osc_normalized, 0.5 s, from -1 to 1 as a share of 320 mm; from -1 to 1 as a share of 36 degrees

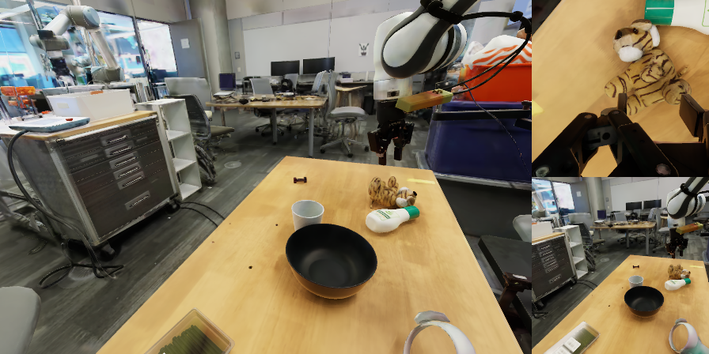R 432 -353 138, -14 3 -99, 69 72 -7, 49. Camera 482 349 394, 40 -81 -43, -90 -42 -5

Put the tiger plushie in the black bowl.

[-0.020, 0.004, -0.052, 0.074, -0.120, 0.502, -0.21]
